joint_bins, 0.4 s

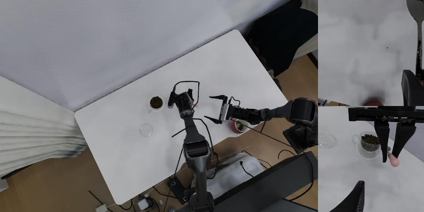R joints 41 126 -45 1 -55 -15, 357 18 197, 69 63 -36, 72 -66 23, 100. L joints -18 134 -101 -19 55 -53, 431 94 159, -1 -30 -95, 69 -69 21, 9. Camera 273 373 1335, 19 -11 -98, -49 -87 0

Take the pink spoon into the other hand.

128 129 128 127 127 128 255 128 128 129 127 127 126 0
